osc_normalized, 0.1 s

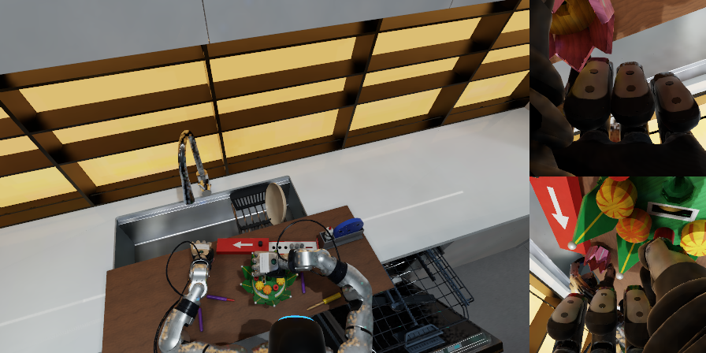R 256 78 164, 2 13 -99, 5 -99 -13, 7, tips 15 -96 139, 11 -113 137, 12 -90 92, 28 -90 92, 44 -95 87. L 351 295 59, -2 17 -99, 100 8 0, 51, tips -11 81 139, -12 147 136, 0 97 84, 14 99 85, 28 102 82. Camera -56 61 1038, 63 1 -78, 1 -100 -1

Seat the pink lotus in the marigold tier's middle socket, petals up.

[0.000, 0.000, 0.000, 0.000, 0.000, 0.000, 0.82, 0.000, 0.000, 0.000, 0.000, 0.000, 0.000, 0.000, 0.000, 0.000, 0.000, 0.000, 0.000, 0.000, 0.000, 0.000, -0.002, -0.001, 0.002, 0.000, 0.000, 0.000, -0.16, 0.000, 0.000, 0.000, 0.000, 0.000, 0.000, 0.000, 0.000, 0.000, 0.000, 0.000, 0.000, 0.000, 0.000, 0.000]
